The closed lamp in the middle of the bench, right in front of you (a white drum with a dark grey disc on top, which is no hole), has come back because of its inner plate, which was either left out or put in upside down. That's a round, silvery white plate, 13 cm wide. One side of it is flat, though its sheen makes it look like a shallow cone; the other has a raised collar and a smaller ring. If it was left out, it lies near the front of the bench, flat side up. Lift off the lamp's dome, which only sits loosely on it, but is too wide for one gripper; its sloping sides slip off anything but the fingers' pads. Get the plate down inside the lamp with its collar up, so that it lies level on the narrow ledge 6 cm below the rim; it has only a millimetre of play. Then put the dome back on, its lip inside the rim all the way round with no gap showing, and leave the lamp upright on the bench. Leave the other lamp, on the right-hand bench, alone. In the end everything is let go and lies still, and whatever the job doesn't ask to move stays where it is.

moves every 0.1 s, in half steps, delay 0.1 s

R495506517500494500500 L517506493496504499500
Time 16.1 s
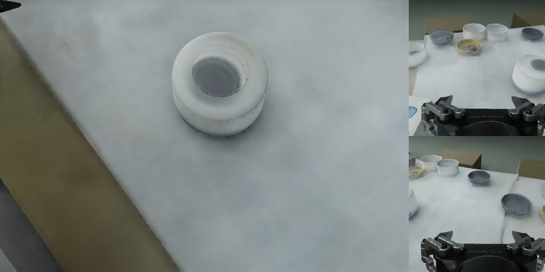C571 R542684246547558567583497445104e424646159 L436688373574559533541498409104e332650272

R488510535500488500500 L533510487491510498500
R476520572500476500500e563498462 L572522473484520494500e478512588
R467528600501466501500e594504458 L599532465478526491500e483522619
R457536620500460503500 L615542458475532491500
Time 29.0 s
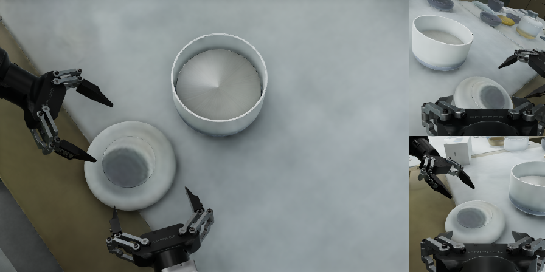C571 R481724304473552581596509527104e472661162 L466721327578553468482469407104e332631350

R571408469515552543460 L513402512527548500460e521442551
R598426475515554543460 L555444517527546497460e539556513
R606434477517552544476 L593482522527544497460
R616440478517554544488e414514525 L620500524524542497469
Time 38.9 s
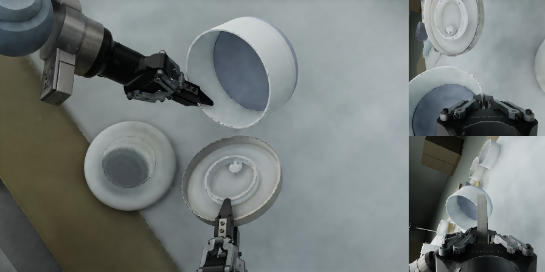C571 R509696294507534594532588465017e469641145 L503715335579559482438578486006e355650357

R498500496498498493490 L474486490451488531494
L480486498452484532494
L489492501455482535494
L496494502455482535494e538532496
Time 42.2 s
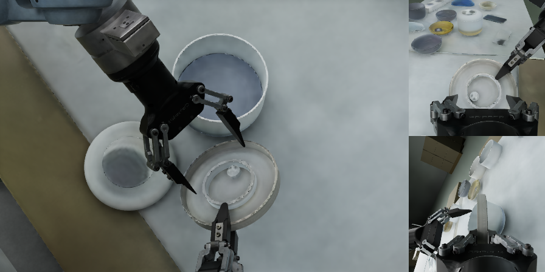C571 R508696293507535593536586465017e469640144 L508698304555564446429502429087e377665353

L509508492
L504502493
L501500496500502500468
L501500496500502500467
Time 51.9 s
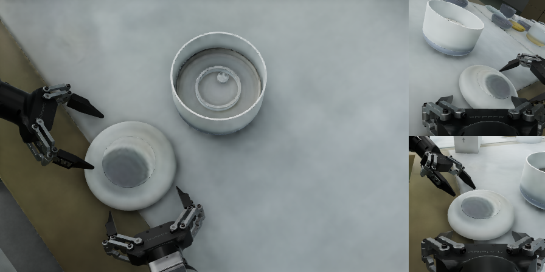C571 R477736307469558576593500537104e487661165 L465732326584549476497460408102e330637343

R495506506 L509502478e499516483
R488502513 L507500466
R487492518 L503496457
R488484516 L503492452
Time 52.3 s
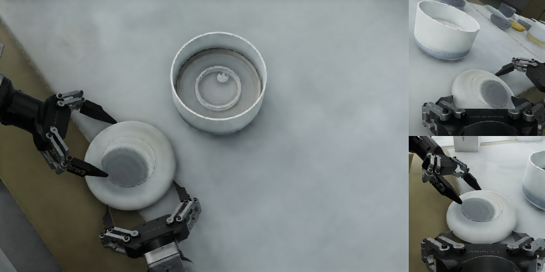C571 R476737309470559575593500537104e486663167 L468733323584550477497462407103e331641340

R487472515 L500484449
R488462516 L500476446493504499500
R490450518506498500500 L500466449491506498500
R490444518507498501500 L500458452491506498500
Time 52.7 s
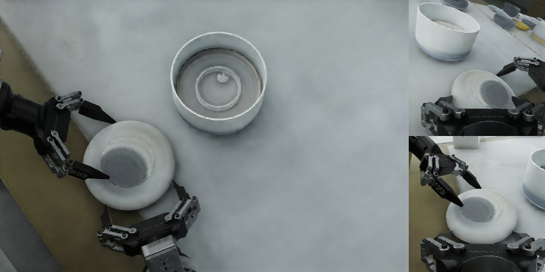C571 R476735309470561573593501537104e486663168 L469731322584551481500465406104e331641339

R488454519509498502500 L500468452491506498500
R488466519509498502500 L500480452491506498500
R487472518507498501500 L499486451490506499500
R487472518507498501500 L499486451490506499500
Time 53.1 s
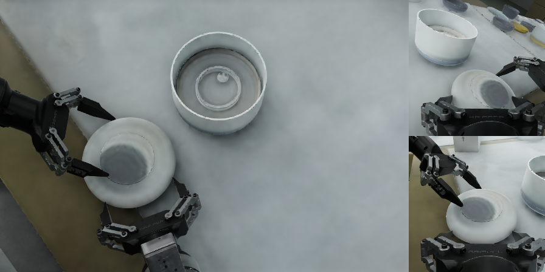C571 R476732309470561573593500537104e487662167 L469728323584551481500465406104e330639340

R487474518507498501500 L500486452491506498500
R487474518509498502500 L500486452491506498500
R488474519509500502500 L500486452491506498500
R488474519507500501500 L500486452491506498500
R487474518506498503500 L500486452491506498500
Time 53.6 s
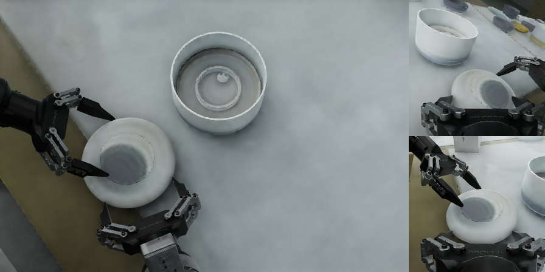C571 R476732309471561573593500537104e487662167 L469728323584551481500464407104e330639340

R490474518507498501500 L500486452491506498500
R490474518507498501500e490506505 L500486452491506498500
R488474519509498502500 L500486452491506498500
R488476519509500502500 L500486452491506498500
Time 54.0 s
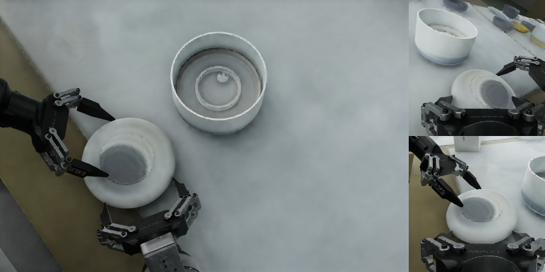C571 R476732309470561573593500538104e487662167 L469728322584551481500464407104e330639340

R488476519507500501500 L500486452491506498500
R488476519506500503500 L500486452491506498500
R490476518506498503500 L500486452491508498500
R490476518507498501500 L500486452491508498500
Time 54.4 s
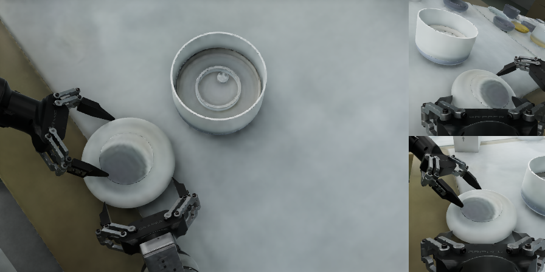C571 R476732309471561573593500537104e486663167 L469729323584551481501464407104e330639340

R490476518507498501500 L500486452491506498500
R490476518507500501500 L500486452491506498500
R490476518509500502500 L500486452491506498500
R490466518507498501500 L500476452491506498500
R490456518507498501500 L502466453491506498500
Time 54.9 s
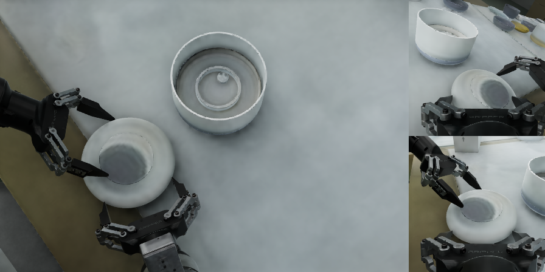C571 R476732309470561573593500537104e486662167 L468728322584552481501464407104e330638341

R492420517507498501500 L503432455491508498500
R494392519509500502500 L503402457491508498500
R497376521510500501500 L506384460493506496500
R497374519507498501500 L506384460493506496500e489434528
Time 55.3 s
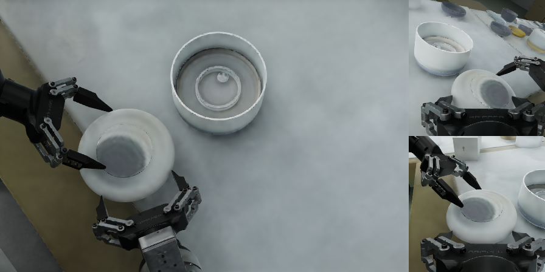C571 R476720309470561573593501537104e488661165 L469717323583552481501464407104e329632345

R516396533507498501500 L521404473493508496500e497466516
R535420550508498500500 L538424488493506496500
R555454568508498500500 L560456505493506496500
R570476578507498498500 L576478514493508496500
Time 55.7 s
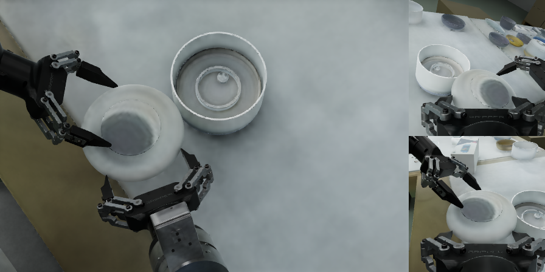C571 R481706314470561573593501537104e493661169 L474703328583552481501464407104e329627349

R571498577 L579498514490508496500
R564506573 L573508509490508496500
R538504550 L550506489490508496500
R519496533 L531500471491508498500
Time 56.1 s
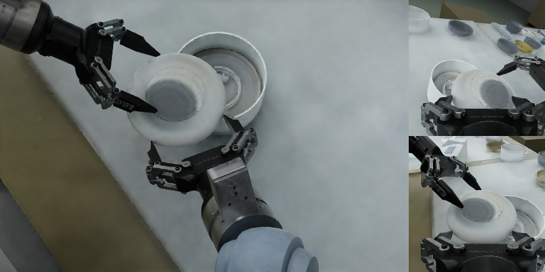C571 R495708326470560574593500537104e500666181 L488705340584552481501465406104e337641348

R500492518 L512498457491508498500
R492488515 L503492452490508496500
R489486512 L500492449490508496500
R489486512 L500492449490508499500
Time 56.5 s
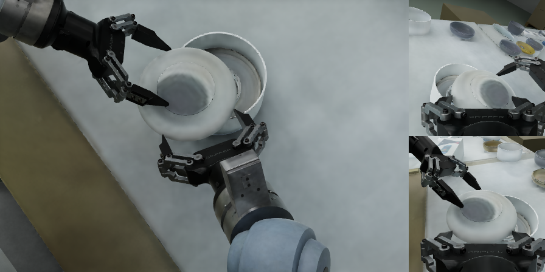C571 R498709328470561574593500537104e501667183 L491705341584551482501465406104e340644349

R489486512 L500492449490508499500
R489484512507498501500 L500490449491508498500
R489484512507498501500 L500490449491508498500
R489484512 L500492449491508498500
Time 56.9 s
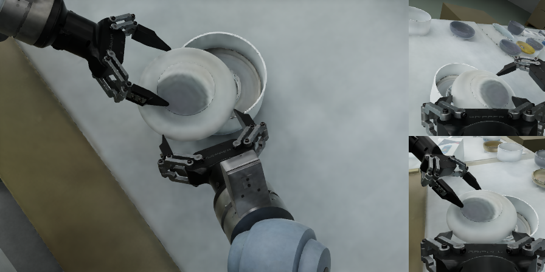C571 R498709328470560574593500537104e501667184 L491706341584552481501465406104e340644349

R488484511 L500492449491508498500
R488484511 L500492449491508498500
R509490529503498503500 L519498466491508498500
R530496548502498507500 L542504484490508496500
R543498563502500507500 L556506497490506496500
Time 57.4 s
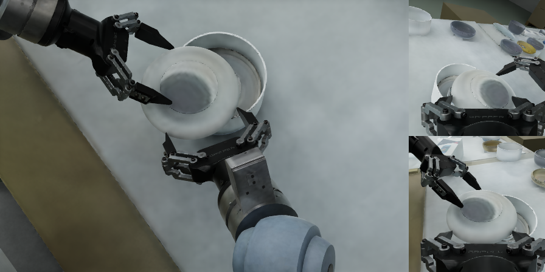C571 R500710330470560574593501537104e502667186 L493706343584552481501465406104e342646349

R546502565502500507500 L559510500490508499500
R527496545503498505500 L538504478490508499500
R506488524 L516496458491508498500e515498516
R491492513 L501502445491510498500e502488515
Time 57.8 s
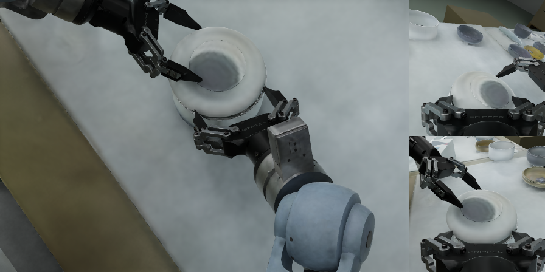C571 R509712338468560573593505537104e507669196 L502708351584551482502465406104e350653351

R488492513 L500504446491510498500
R489496515 L500510446490508499500
R489500515 L501512448490508499500
R495496514506498500500 L507508447491508498500
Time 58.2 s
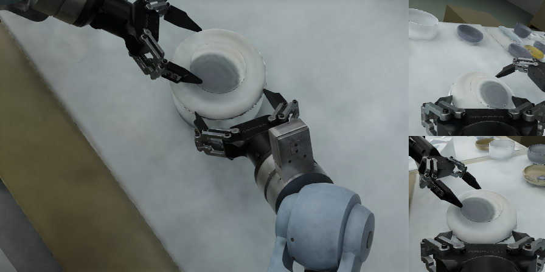C571 R509714338467560573593505537104e507669196 L502710351584551482501465406104e351651353

R499492516507498498500e510494504 L511504448491510498500e513502509
R495490514507498495500e510494501 L505502446490510499500e511496512
R487490512505498494500 L498502445490508499500
R485488511505498497500 L497502444492508500500
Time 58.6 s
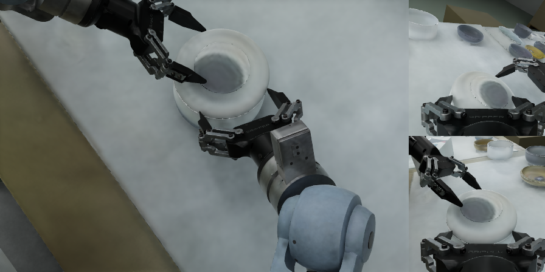C571 R510715339469560574593503537104e508668196 L504711352584551482501465406104e352651354

R486488509 L498500442490508499500
R486488509 L498500442490510499500
R486488509 L498500442490510499500
R486488509 L498500442490510499500
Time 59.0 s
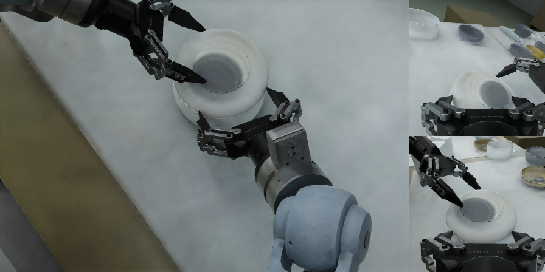C571 R510715339470560574593501537104e508668195 L503711352584551482501465406104e352651355

R486488509 L498498442490508499500
R486488509 L498498442490508499500
R486488509 L498498442490508499500
R495494503 L495502463492510500500
R501502496 L494504486492510500500
R509504487 L485502505493508499500
R514506478 L477504525
R524490452 L440488537
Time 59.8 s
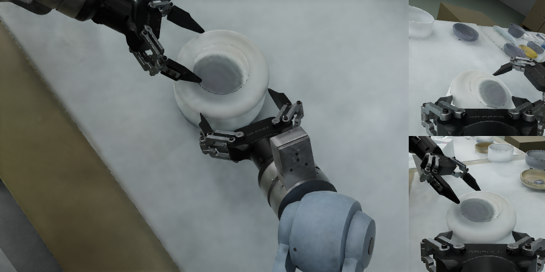C571 R511715338469558575592501538104e508667193 L502711352584549476496461408104e351648356

R526472432 L407470538
R526464435 L404466524
R518466444 L413472513
R507482466 L449486503
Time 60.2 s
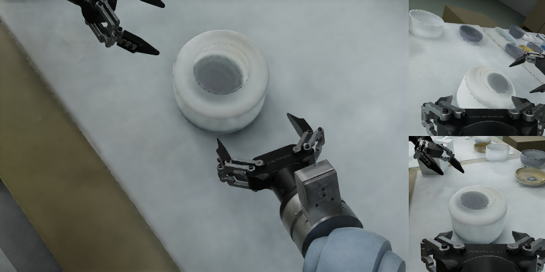C571 R517710326469558575593501538104e509662185 L486705360584549477497461408104e342633359

R501494487 L481500497
R493500499 L500500492
R494500497 L501500493
R494500497 L501500493
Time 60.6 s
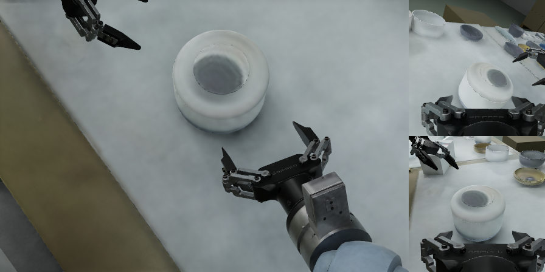C571 R518708323469558575593501538104e509661182 L481704361583550476497461408104e339626360

R494500497 L500500494
hold
hold
hold
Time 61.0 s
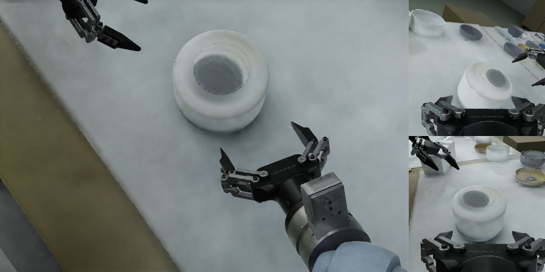C571 R518708323469558575593501538104e509661182 L481704360583550476497461408104e339626360

hold
hold
hold
hold
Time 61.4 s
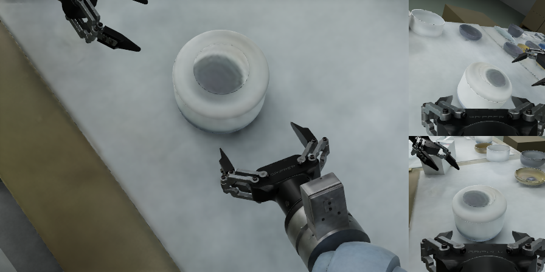C571 R518708323469558575593501538104e509660181 L481704360583550476497461408104e339626360

hold
hold
hold
hold
